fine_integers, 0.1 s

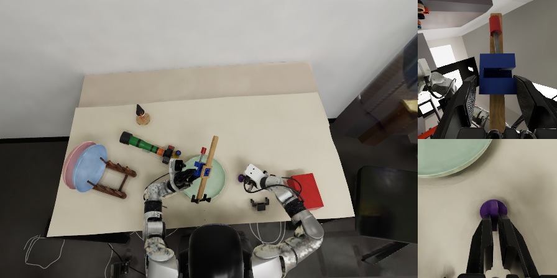R 314 -145 23, 37 55 -75, 83 -56 -1, 7. L 300 45 194, 19 -74 65, -19 62 76, 41. Camera 29 24 1023, 43 -3 -90, -3 -100 1
31425,-14544,2258,-23509,-12361,-8918,716,29999,4469,19406,8599,928,2621,4051

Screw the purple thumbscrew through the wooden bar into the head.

31504,-14461,2456,-23515,-12483,-8966,0,29999,4466,19399,8598,927,2631,0
